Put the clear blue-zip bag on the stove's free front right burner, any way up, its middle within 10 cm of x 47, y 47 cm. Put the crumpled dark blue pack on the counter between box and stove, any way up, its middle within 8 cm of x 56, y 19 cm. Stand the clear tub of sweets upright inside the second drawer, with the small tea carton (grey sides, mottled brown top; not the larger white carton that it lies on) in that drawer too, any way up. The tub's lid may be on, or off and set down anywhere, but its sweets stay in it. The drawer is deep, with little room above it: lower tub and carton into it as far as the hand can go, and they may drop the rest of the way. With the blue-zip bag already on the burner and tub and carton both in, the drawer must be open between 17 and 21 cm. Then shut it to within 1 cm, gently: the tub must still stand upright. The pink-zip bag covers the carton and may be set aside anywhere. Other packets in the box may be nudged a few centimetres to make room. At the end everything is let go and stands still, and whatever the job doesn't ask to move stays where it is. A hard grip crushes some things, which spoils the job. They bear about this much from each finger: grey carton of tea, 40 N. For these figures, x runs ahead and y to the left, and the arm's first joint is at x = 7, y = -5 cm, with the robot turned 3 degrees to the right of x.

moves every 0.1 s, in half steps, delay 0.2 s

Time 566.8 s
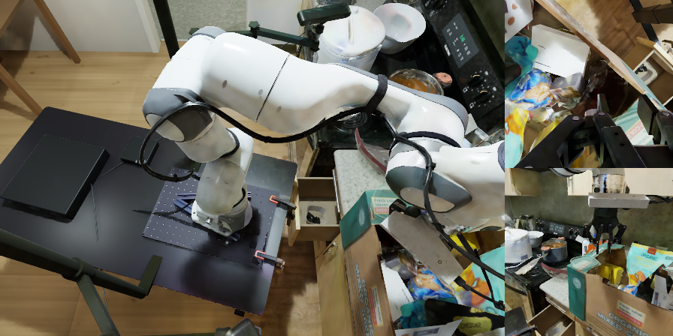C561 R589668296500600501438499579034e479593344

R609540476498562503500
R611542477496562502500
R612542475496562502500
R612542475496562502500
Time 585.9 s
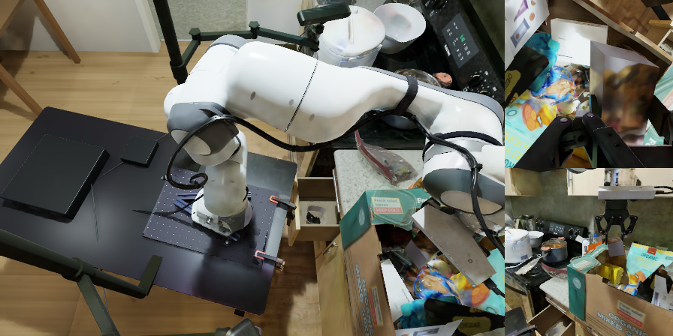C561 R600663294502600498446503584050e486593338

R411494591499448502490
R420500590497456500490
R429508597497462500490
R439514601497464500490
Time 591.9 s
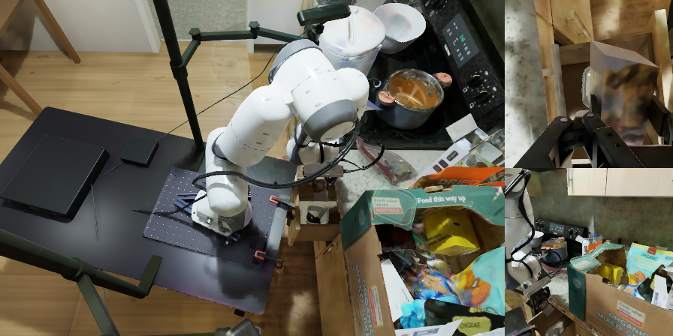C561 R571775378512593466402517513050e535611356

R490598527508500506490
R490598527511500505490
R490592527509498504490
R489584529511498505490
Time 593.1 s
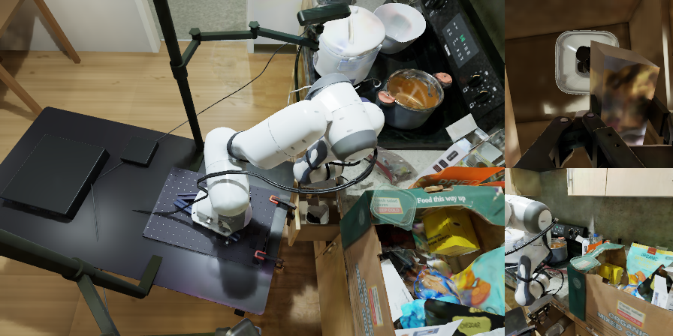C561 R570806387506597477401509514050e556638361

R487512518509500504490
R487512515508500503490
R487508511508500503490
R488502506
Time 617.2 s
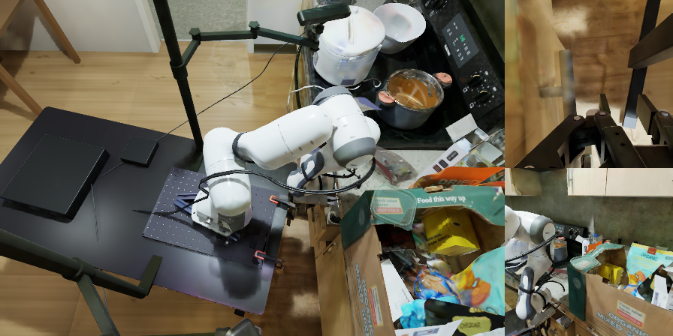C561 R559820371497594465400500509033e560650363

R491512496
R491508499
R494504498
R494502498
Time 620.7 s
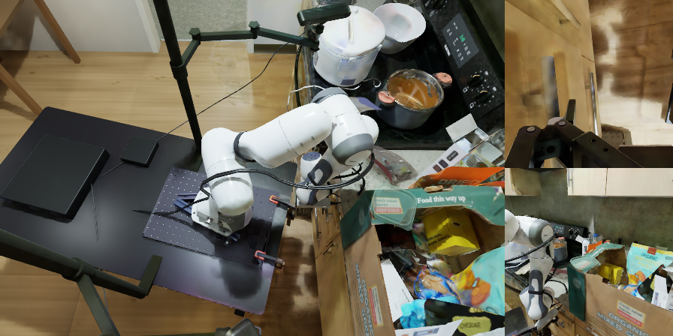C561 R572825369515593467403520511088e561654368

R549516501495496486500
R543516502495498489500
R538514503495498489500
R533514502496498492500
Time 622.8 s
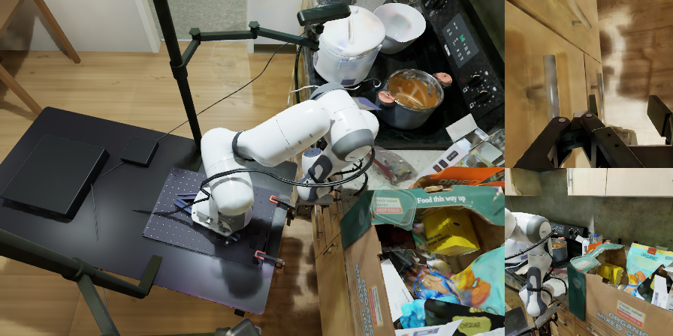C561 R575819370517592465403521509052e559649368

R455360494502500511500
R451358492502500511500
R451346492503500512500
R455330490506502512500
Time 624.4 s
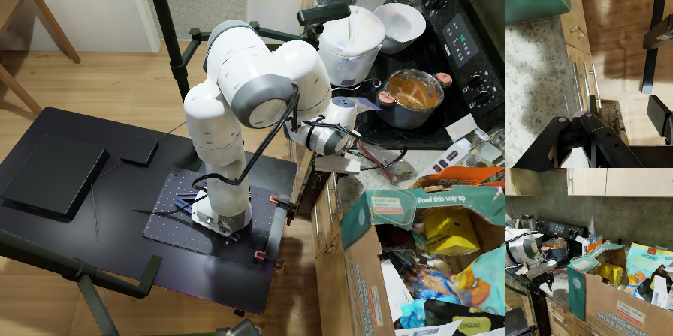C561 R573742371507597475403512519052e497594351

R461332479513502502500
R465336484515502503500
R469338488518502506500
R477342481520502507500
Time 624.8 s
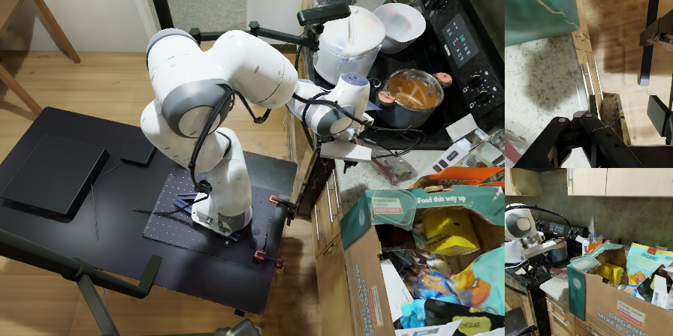C561 R572716369507597479403512523052e471594345

R483348473520502507500
R494370441517502507500
R503390415514502505500
R501436431511500505500
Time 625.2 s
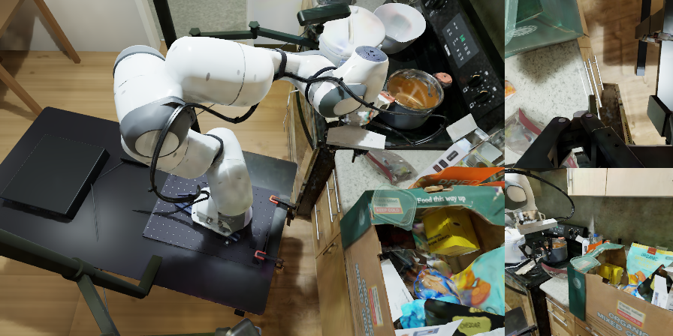C561 R572691364507599484404511527052e456598339

R496472455506498505500
R490498480501496506500
R488508493501494506500
R488510496501494506500
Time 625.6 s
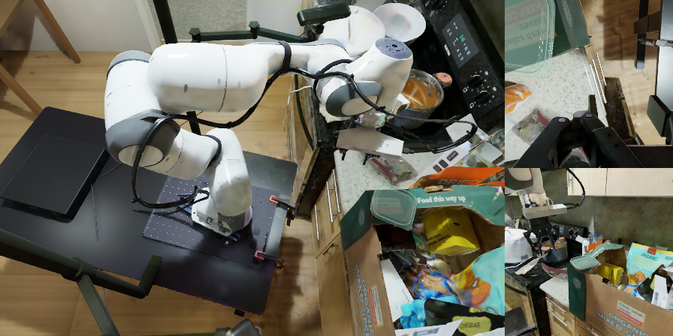C561 R574679355507599489405510531052e452600337

R488508496501494506500
R490508497499496504500
R494508498
R496506502
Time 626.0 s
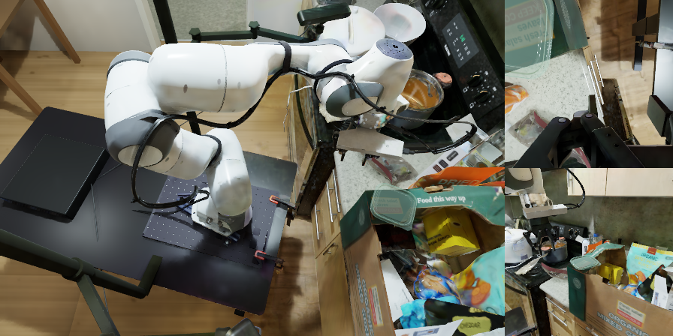C561 R573679355505599489405508529052e452600337

R498506503
R498504503
R499502504
hold
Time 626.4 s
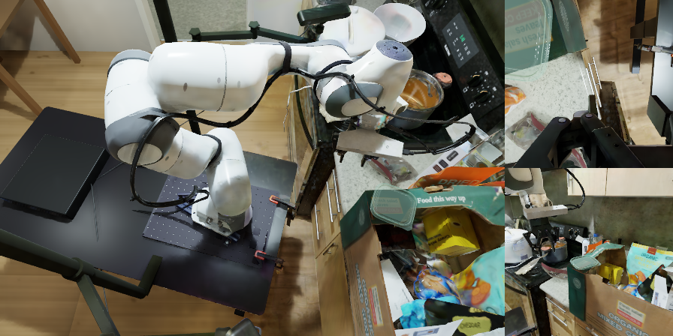C561 R572680354504599488404508528052e452600338

hold
hold
hold
hold
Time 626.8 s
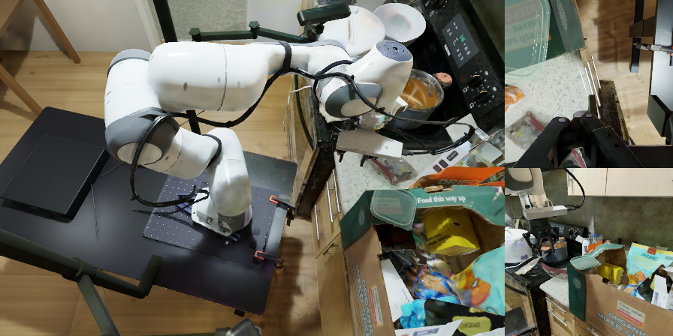C561 R572680355504599489404507528052e452600338

R508494471
R517488443
R523482418500502497500
R522480422
R527476416
R529476412496500495500
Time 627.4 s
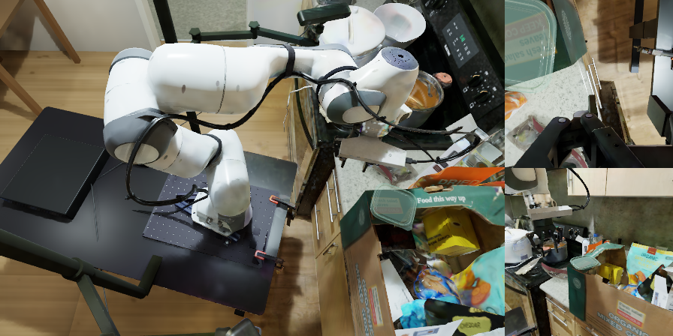C561 R572680350504599490405506529052e452600338

R531476404496500495500
R529480417
R531482416495502496500
R535482412495502496500
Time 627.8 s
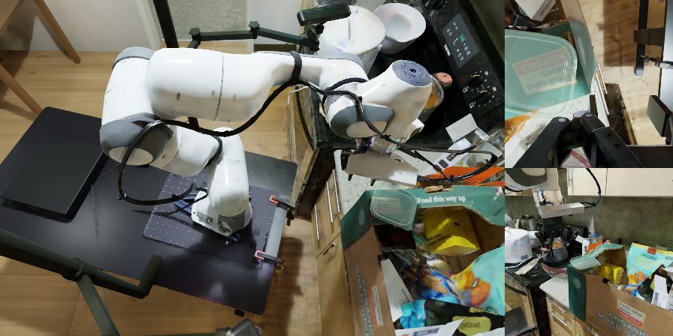C561 R575677337505599491405508530052e452600338

R539480402494502495500
R537484416495500496500
R536484413495500496500
R537482408494500495500
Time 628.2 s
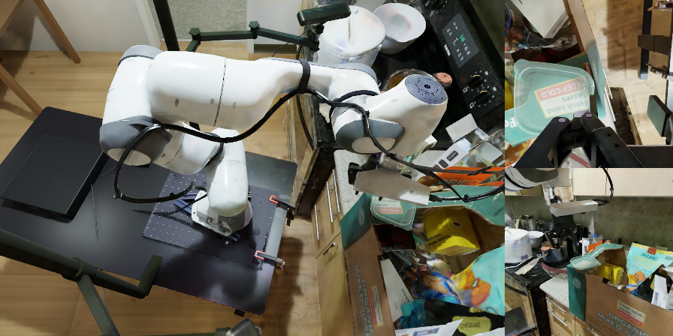C561 R577674325506599491406509532052e454599338

R539480399494502495500
R535484414492500497500
R539486412494500498500
R546486410492500497500
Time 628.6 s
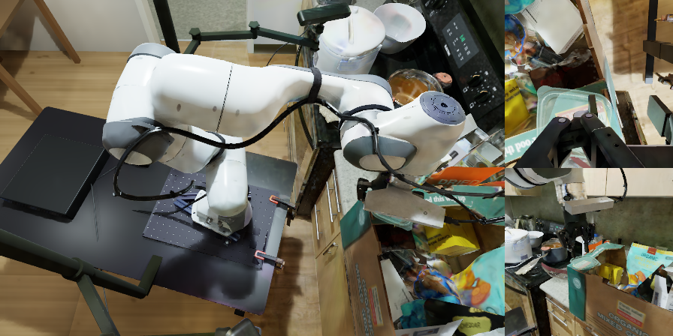C561 R580672314507599490406510533052e457598337

R553486400492502497500
R546488413492502497500
R559496419491504499500
R573502424490504500500
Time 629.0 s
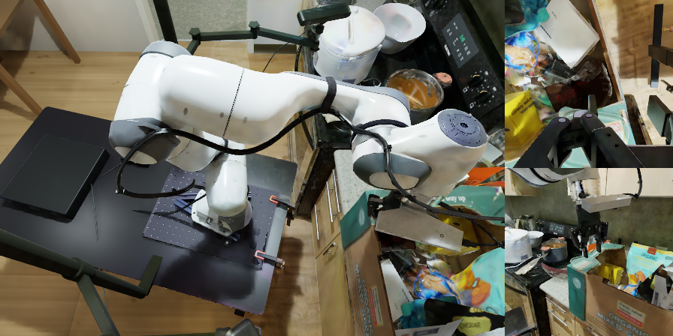C561 R584670303508599490407511534052e462597337

R585508424490506500500
R574508435492504501500
R585516448490504503500
R594520462490506503500
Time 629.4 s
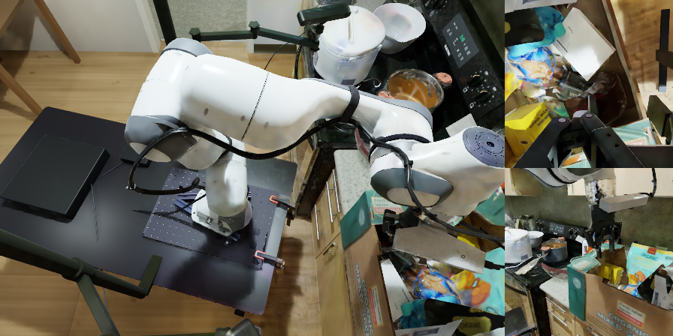C561 R591671294509599488408512536052e471595336

R607522469490508503500
R594520477493508502500
R599522480493510502500
R603524481492510501500
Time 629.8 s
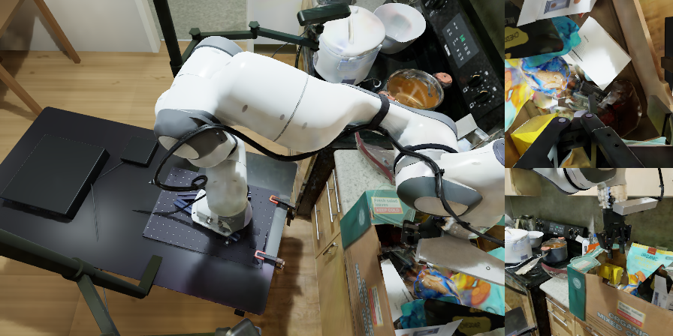C561 R601674288506599484408512537052e484594337

R610524481490512500500
R596520484493512500500
R599522483493512500500
R603522484490512500500
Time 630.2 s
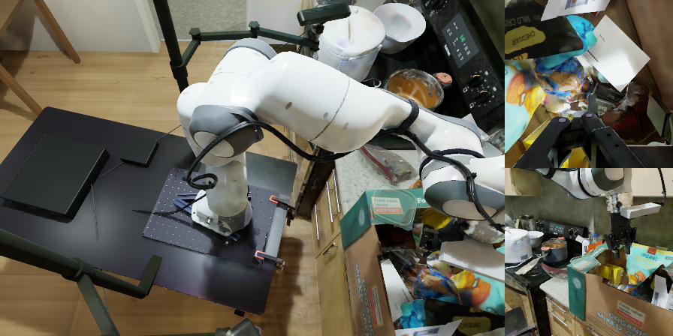C561 R613678287503598482409511539052e498595338

R610522481490514500500
R595518485490512500500
R598526485490512500500
R599530483489512502500
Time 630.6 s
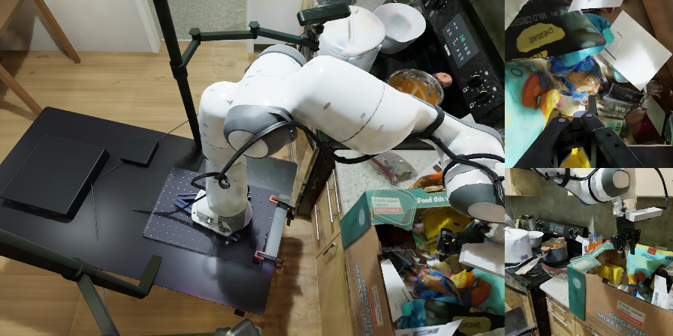C561 R624682285502598479410510543052e511598338

R603534481489514502500
R586528484492512501500
R575540478492512504500
R567552472492510507500
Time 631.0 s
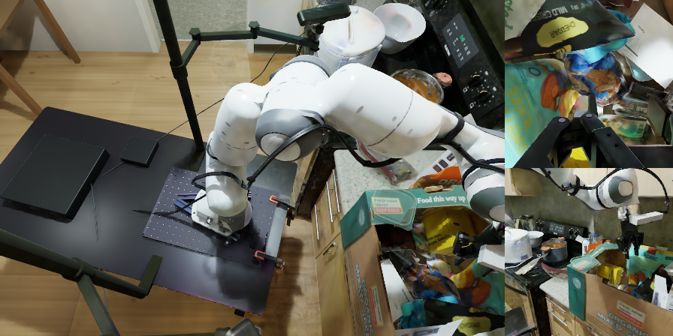C561 R636687283500597476412511545052e524603339

R562560469494510508500
R555572466495508511500
R548578465495508511500
R541576468495506511500
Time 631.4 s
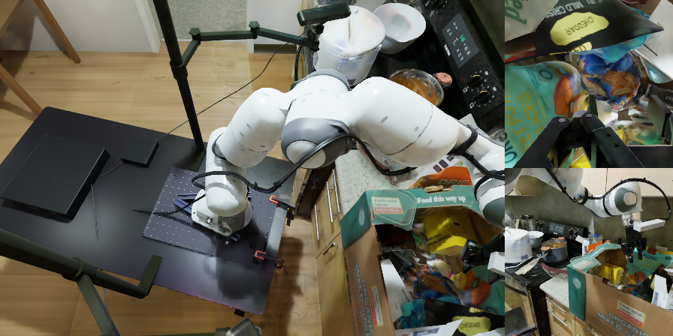C561 R644696280497597474412510547052e535611339

R534554478497504508500
R529542481496504505500
R525532486496502505500
R523526489
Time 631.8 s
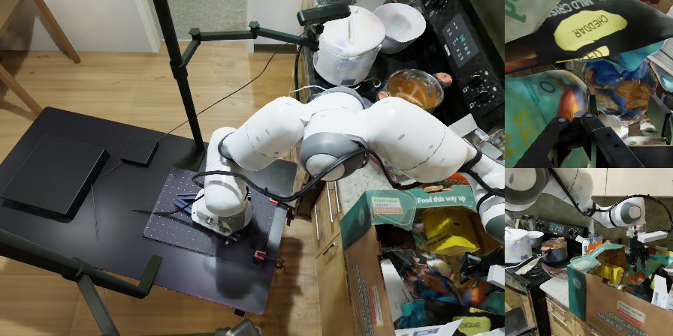C561 R647708275492596473413506549052e544619336

R521522491498502503500
R520520493
R519514494498502503500
R516512495
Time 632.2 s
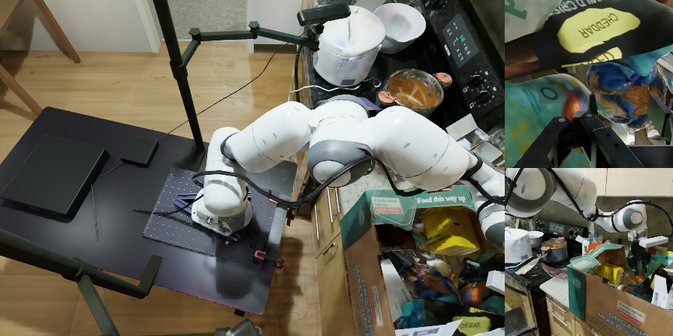C561 R649714273490596473413505549052e547623335

R515510496
R515510496498502503500
R515510496
R516504499
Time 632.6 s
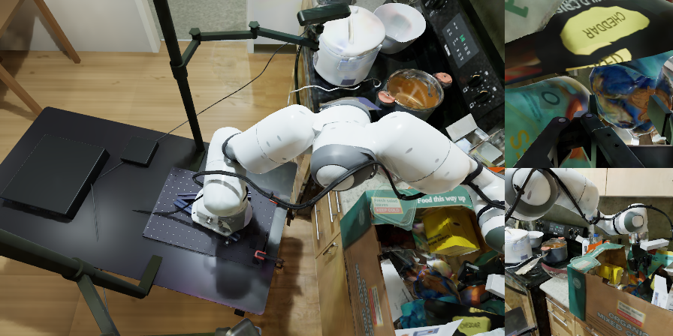C561 R650717271489595473413504550052e549626334

R514500501
R512494504
R511492505
R511492505
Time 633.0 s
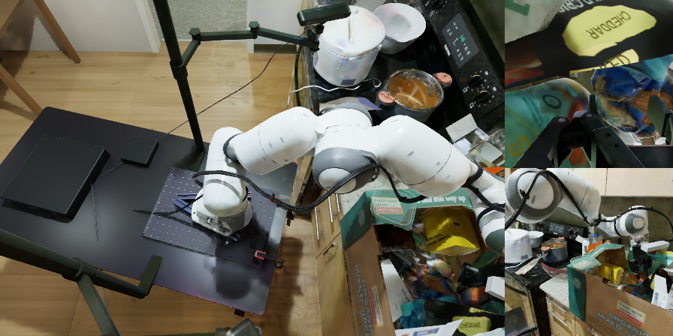C561 R650719270488595472413504550052e550627334

R509494504
R506498502
hold
hold
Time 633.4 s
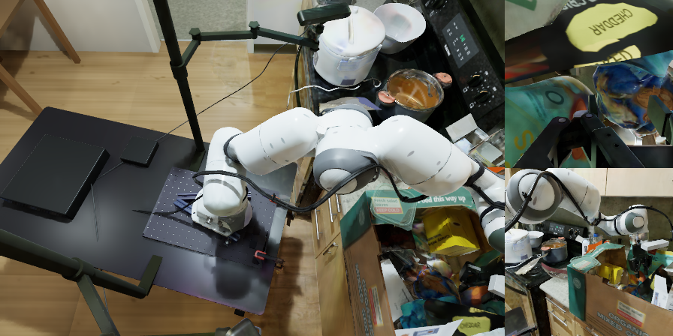C561 R651718271488595472413503550052e551628334

hold
hold
hold
hold
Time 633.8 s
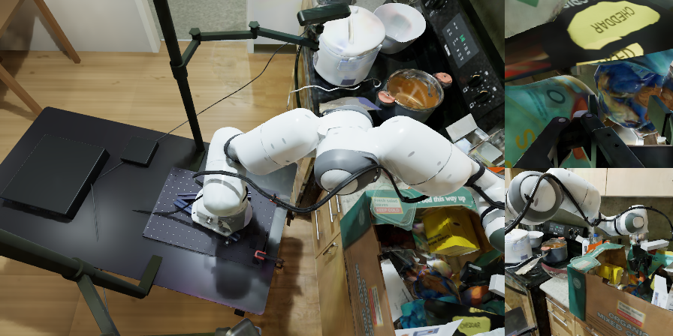C561 R652718271488595472413503550052e551629334

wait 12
R495520496
R493540492
R490560490
R493568485
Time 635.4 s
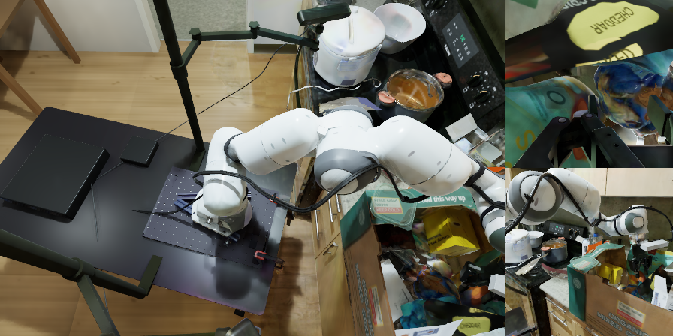C561 R652718271488595472414504551052e551629334

R499562484
R500554483
R503544482
R505538484
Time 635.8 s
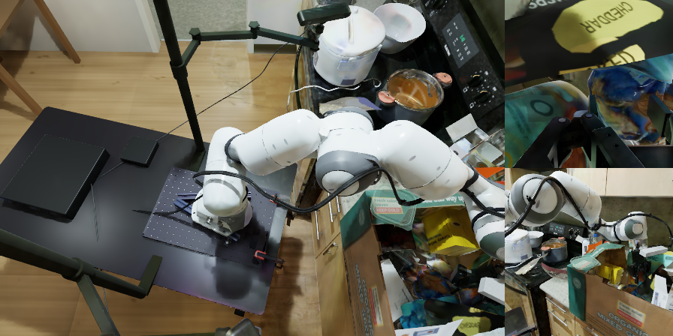C561 R649726270485595472414502551052e552630334

R507530488
R508528489
R508528489
R508530489
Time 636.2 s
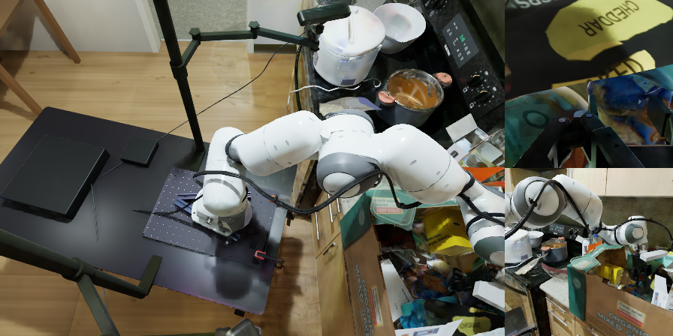C561 R648730269485595472414502551052e553631333

R507532488
R507532488
R507526490
R509522491
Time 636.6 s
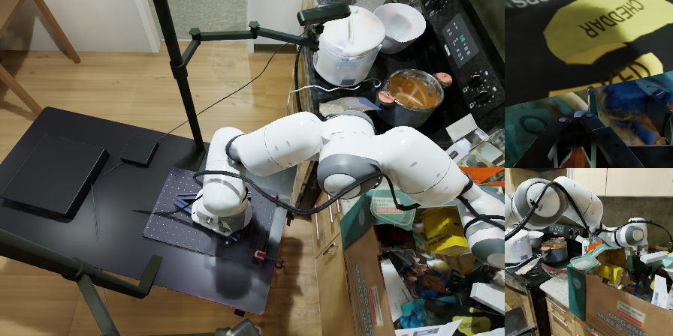C561 R648732268485595472414502551052e553632333

R509516494
R511514495
R511514495
R511514495
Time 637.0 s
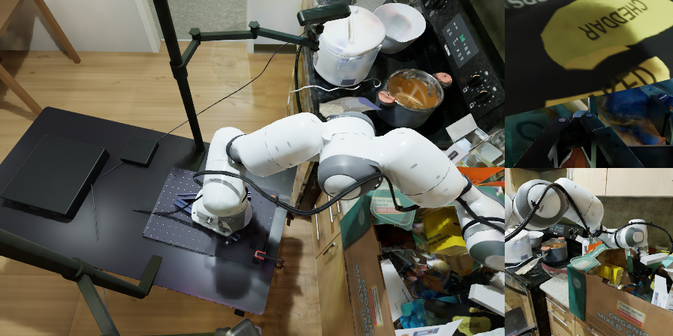C561 R648733268485595472414502551052e553633333

R508512496
R504510498
R501504498
hold
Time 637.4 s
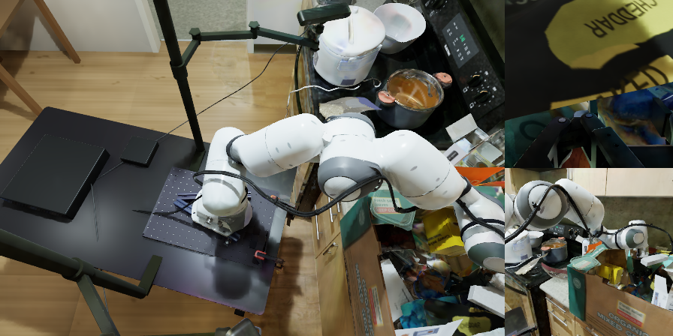C561 R649734267487595472414503551052e553633332

hold
hold
hold
R499500502500500500460
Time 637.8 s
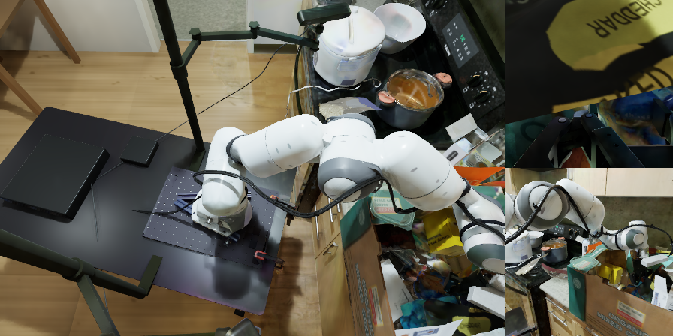C561 R649735267488595472414504550052e553633332

R499500502500500500460
R499500502500500500460
R499500502502500501461
R497500500502500501470
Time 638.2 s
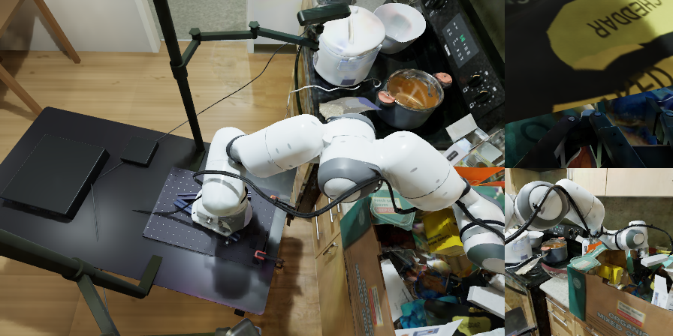C561 R649735267488595472414504550040e553633332

R497500500502500501474
R499500502502500501475
R499500502502500501475
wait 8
R501482513
R505464524
R508448533
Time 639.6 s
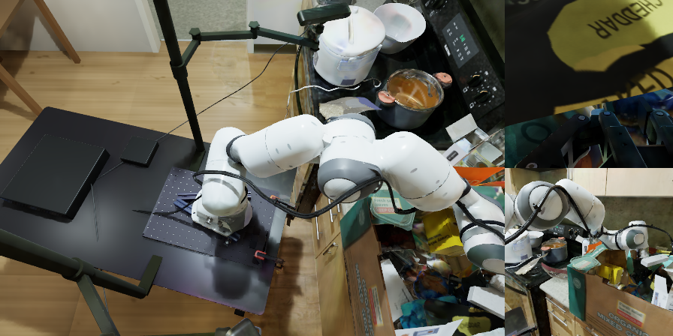C561 R649735267488595472414504550026e553633332

R511432540
R511422540
R510418537
R504414535
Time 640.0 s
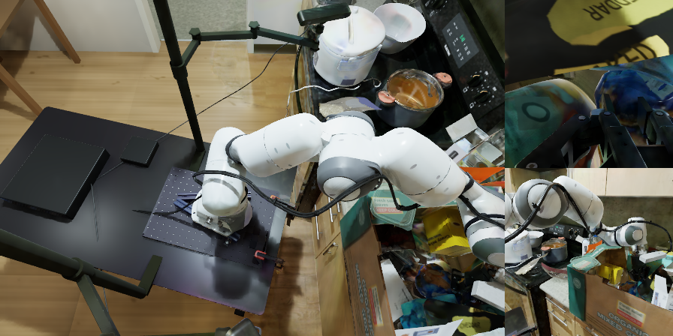C561 R650731271487596473413502550026e553631332

R498410533495504496490
R482392534495506496490
R467376535496508495490
R452364539498510493490
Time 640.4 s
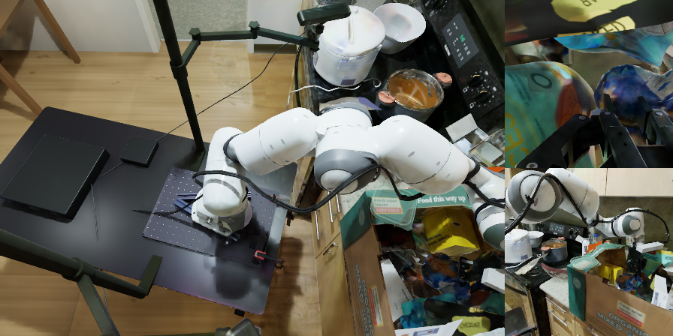C561 R651720277488596474413502550025e550627335

R441358541499510492490
R433360540499512492490
R429364543499512492490
R429368543499512492490
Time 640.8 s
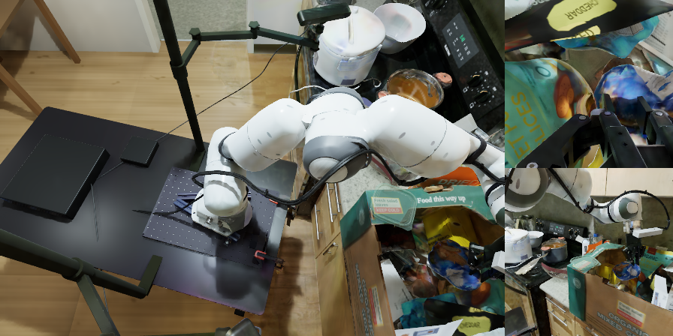C561 R648702282490596475415504553025e542618337

R432370542500510493490
R432376549500510493490
R432382556499512492490
R434408566496512495490
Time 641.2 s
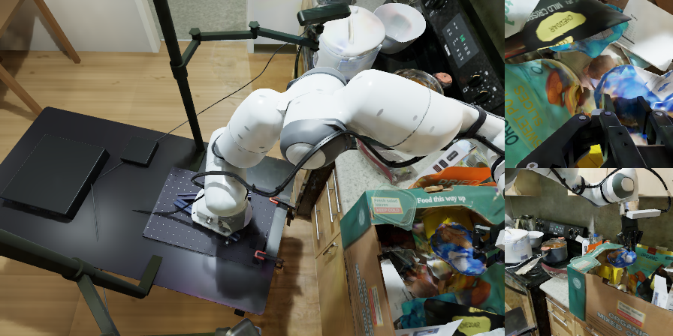C561 R640682288492597477418506557025e531608339

R436432574494510498490
R441450578493510500490
R455472554493506500490
R459484557493506500490
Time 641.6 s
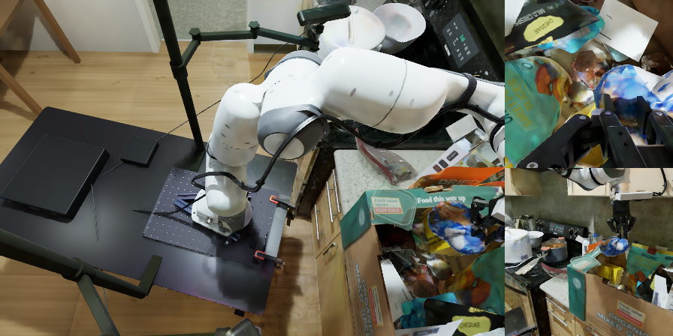C561 R632667298492597478421507561025e521602341

R458492561492506501490
R454494573492508501490
R462494559493506500490
R461492561493506500490
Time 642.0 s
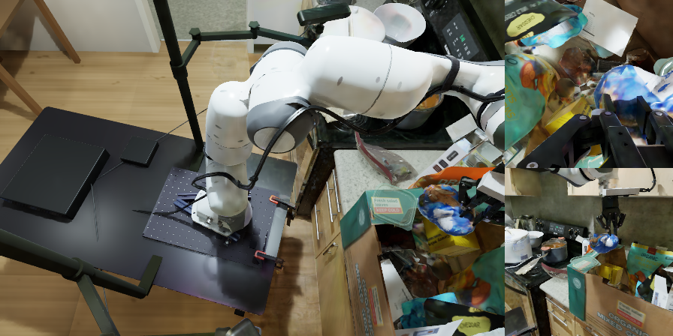C561 R627665308490597477422507562025e515599343

R457492563493508500490
R454492570492508501490
R464494556491506499490
R464494560491506499490
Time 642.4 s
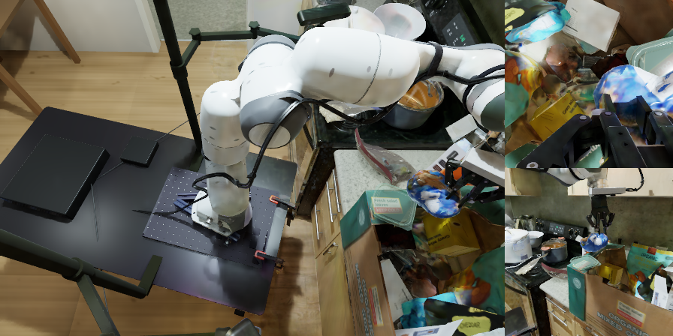C561 R622664319488596475423507564024e511597344

R461494563491506499490
R455494571492508501490
R465492554493506500490
R464492556491506499490
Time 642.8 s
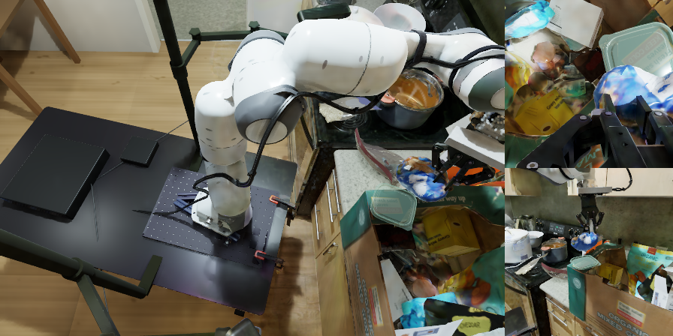C561 R617664330486595473424507565024e508596346

R465492558491506499490
R459494569490506500490
R467494555493506500490
R468494558491506499490
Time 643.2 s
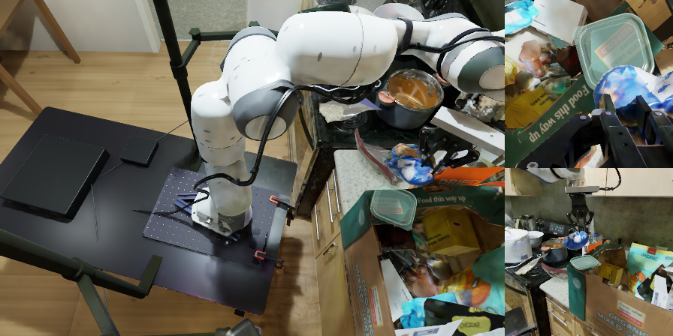C561 R613664341483594472425507566024e505596347

R466494560493506500490
R463494564493508500490
R470494555493506500490
R473494550494506498490
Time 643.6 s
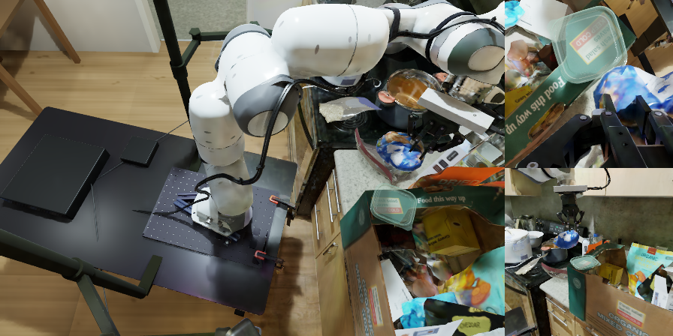C561 R608663352481593470426507567024e504595349

R477496542496506499490
R478496536497506498490
R481496533497506498490
R484496528498506499490
